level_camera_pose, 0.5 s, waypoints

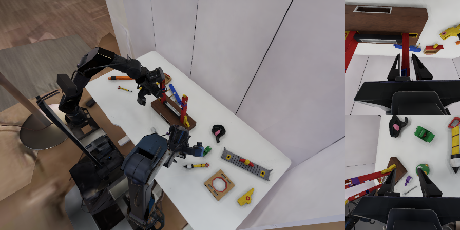R 74 791 389, 46 70 54, -13 66 -74, 56. L -71 765 670, 40 87 29, -65 5 76, 33. Camera 900, 0 82 57, 100 0 0
R518698347546570554487566426056 L482691418540587529435505576033

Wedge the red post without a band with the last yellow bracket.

R547706309562563547530535412057 L482691418540587529435505576034
